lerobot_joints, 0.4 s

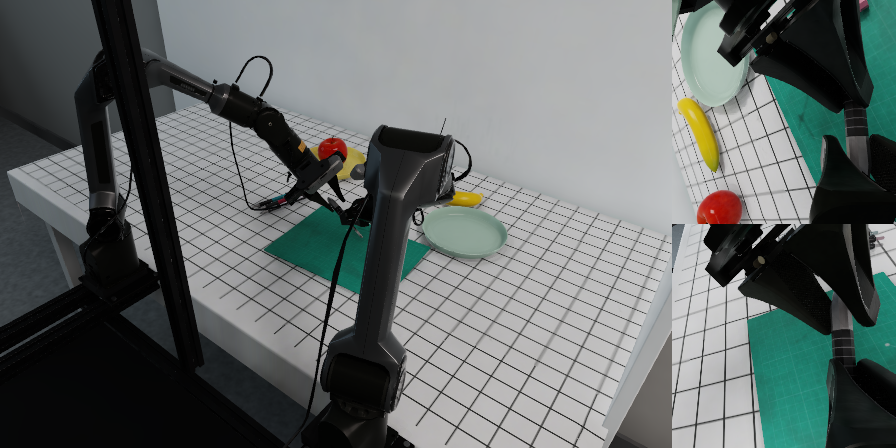R joints 16 114 -70 66 58 -100, 335 -15 96, -7 81 -58, 95 -12 -29, 13. L joints -37 98 -62 -10 23 92, 344 28 112, 38 -43 -82, -76 36 -55, 24. Camera -351 -530 668, 64 51 -56, 63 -78 1
{"right_j1.pos": 16.4, "right_j2.pos": 114.1, "right_j3.pos": -70.2, "right_j4.pos": 65.7, "right_j5.pos": 57.6, "right_j6.pos": -99.9, "right_grip.pos": 13, "left_j1.pos": -36.7, "left_j2.pos": 98.0, "left_j3.pos": -62.1, "left_j4.pos": -10.4, "left_j5.pos": 22.7, "left_j6.pos": 91.7, "left_grip.pos": 24}

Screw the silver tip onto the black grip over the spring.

{"right_j1.pos": 16.5, "right_j2.pos": 114.0, "right_j3.pos": -70.4, "right_j4.pos": 65.2, "right_j5.pos": 56.9, "right_j6.pos": -99.5, "right_grip.pos": 0, "left_j1.pos": -35.2, "left_j2.pos": 101.7, "left_j3.pos": -67.8, "left_j4.pos": -18.4, "left_j5.pos": 30.8, "left_j6.pos": 96.1, "left_grip.pos": 24}
